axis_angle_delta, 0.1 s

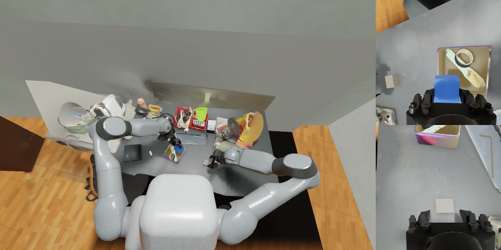R 354 -211 68, 10 32 -94, 95 -30 0, 63. L 446 12 111, -16 -29 -94, 43 84 -33, 49. Camera 42 -46 1295, 44 -1 -90, 2 -100 2

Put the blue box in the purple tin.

right rotation: 0.61 -0.24 0.75 0.1; gripper: 6.4
left position: 0.0 0.0 -0.1; gripper: 0.7
